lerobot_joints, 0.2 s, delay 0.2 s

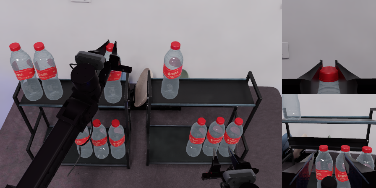R joints 5 43 23 23 0 0, 320 -275 283, 99 11 4, 11 -99 0, 47. L joints -26 116 134 -5 -12 4, 531 82 544, 94 -25 23, -26 -97 -2, 22. Camera -129 -7 1030, 68 0 -73, 0 -100 1
{"right_j1.pos": 4.8, "right_j2.pos": 43.3, "right_j3.pos": 23.0, "right_j4.pos": 23.4, "right_j5.pos": -0.3, "right_j6.pos": -0.2, "right_grip.pos": 51, "left_j1.pos": -26.1, "left_j2.pos": 115.7, "left_j3.pos": 134.2, "left_j4.pos": -5.0, "left_j5.pos": -11.5, "left_j6.pos": 4.2, "left_grip.pos": 24}

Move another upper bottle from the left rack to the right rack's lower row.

{"right_j1.pos": 4.8, "right_j2.pos": 43.3, "right_j3.pos": 23.0, "right_j4.pos": 23.4, "right_j5.pos": -0.3, "right_j6.pos": -0.2, "right_grip.pos": 52, "left_j1.pos": -26.1, "left_j2.pos": 115.2, "left_j3.pos": 134.9, "left_j4.pos": -3.2, "left_j5.pos": -11.5, "left_j6.pos": 4.1, "left_grip.pos": 11}
